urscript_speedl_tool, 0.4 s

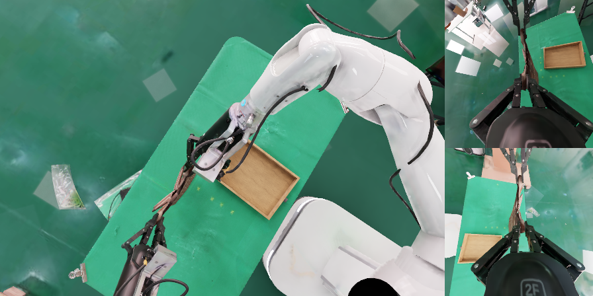R -80 765 26, -54 73 -42, -80 -28 54, 12. L -161 768 -99, 10 70 70, 76 40 -51, 12. Camera 1244, 0 99 11, 100 0 0

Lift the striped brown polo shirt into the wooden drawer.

speedl(in_tool([-0.097, -0.005, -0.084, -0.09, -0.02, -0.04]), a=5) # right
rq_move(255) # right
speedl(in_tool([0.098, -0.004, 0.082, -0.05, 0.03, -0.01]), a=5) # left
rq_move(255) # left
